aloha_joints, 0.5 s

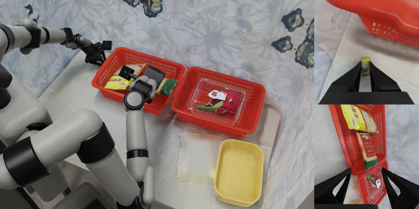R joints -8 33 -37 -136 -59 31 -69, 468 5 203, 48 40 -78, 79 18 58, 77. L joints -43 34 -57 -28 29 -8 -46, 511 378 20, 36 -37 -86, -76 -65 -4, 21. Camera -68 -577 1101, 43 44 -79, 72 -69 0
[-0.757, 0.600, -0.992, -0.494, 0.509, -0.132, -0.806, 0.23, -0.142, 0.580, -0.639, -2.366, -1.026, 0.545, -1.205, 0.86]

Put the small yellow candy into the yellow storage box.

[-0.794, 0.661, -1.097, -0.583, 0.604, -0.106, -0.782, 0.17, -0.142, 0.580, -0.639, -2.366, -1.026, 0.545, -1.205, 0.87]
